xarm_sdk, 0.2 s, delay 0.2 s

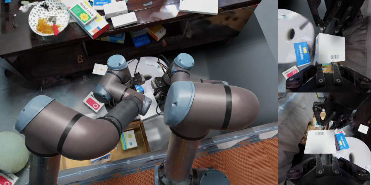R 443 -179 390, -12 36 -92, 99 14 -8, 33. L 429 -60 394, -36 -11 -93, -92 -14 37, 32. Camera 67 2 1695, 31 -8 -95, -24 -97 0
right.set_servo_cartesian([442.7, -179.3, 390.3, -175.3, -21.9, 96.3])
right.set_gripper_position(316)
left.set_servo_cartesian([428.9, -60.0, 393.5, 158.1, -3.1, -80.3])
left.set_gripper_position(314)

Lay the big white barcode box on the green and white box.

right.set_servo_cartesian([412.8, -161.1, 376.9, -175.3, -22.1, 94.7])
right.set_gripper_position(315)
left.set_servo_cartesian([402.5, -44.3, 379.7, 158.2, -3.5, -81.9])
left.set_gripper_position(308)
